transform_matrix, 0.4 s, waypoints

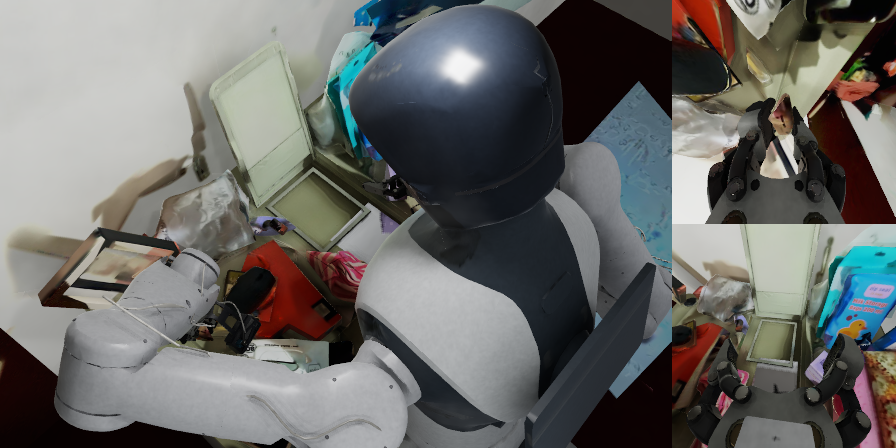R 357 -247 237, 96 14 -24, 14 -99 -2, 121. L 396 245 142, 14 3 -99, -29 96 -1, 17. Camera -123 400 1319, 35 -38 -86, -73 -69 0
right matrix: 0.243 0.137 0.960 0.357 0.018 -0.990 0.137 -0.247 0.970 -0.016 -0.244 0.237; gripper: 0.121
left matrix: -0.946 -0.292 0.138 0.396 -0.290 0.956 0.035 0.245 -0.142 -0.007 -0.990 0.142; gripper: 0.017

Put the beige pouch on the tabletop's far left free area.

left matrix: -0.955 -0.267 0.132 0.394 -0.265 0.964 0.037 0.274 -0.138 0.001 -0.990 0.087; gripper: 0.000
